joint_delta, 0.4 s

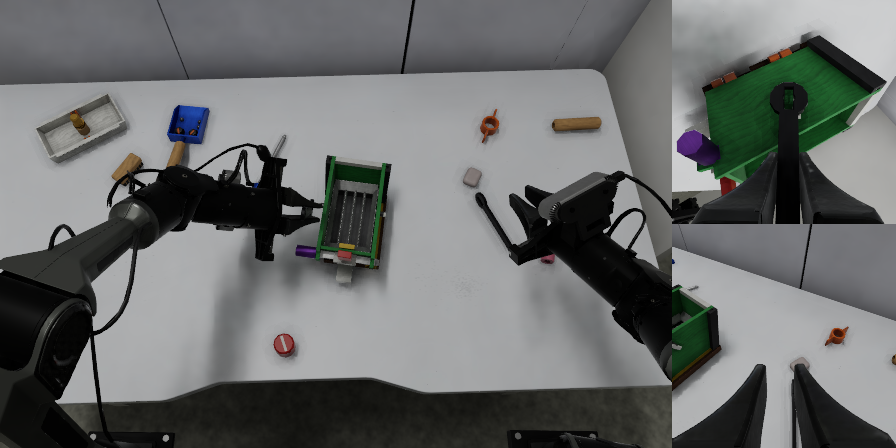R joints -11 71 -27 -74 -31 47, 332 -251 191, 81 40 -43, 47 -88 6, 18. L joints -17 107 -60 -72 42 -26, 349 44 120, 23 -75 -63, 85 -15 50, 14. Camera 9 2 853, 40 0 -92, -1 -100 -1

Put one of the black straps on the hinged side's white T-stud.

R461467551338395556500 L499503493491500498486
